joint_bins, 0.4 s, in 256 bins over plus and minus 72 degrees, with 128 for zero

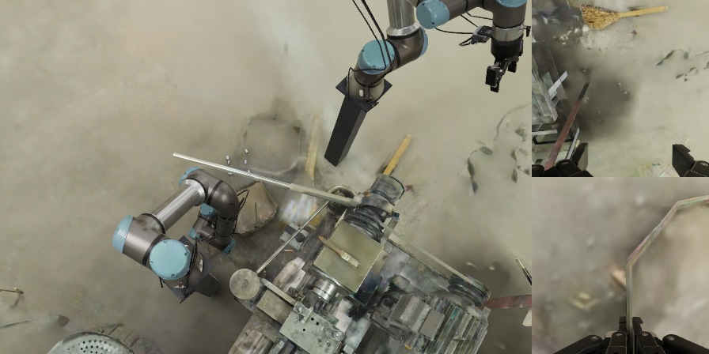R joints -166 43 65 -198 -103 105, -144 -227 57, 22 7 -97, 1 100 7, 8. L joints 73 -126 112 -104 -83 -16, 376 553 1223, 47 -1 -88, -1 100 -1, 87. Camera 335 -424 2389, -21 22 -95, 72 69 0

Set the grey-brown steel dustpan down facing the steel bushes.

128 129 127 128 128 128 0 128 128 128 128 128 128 254
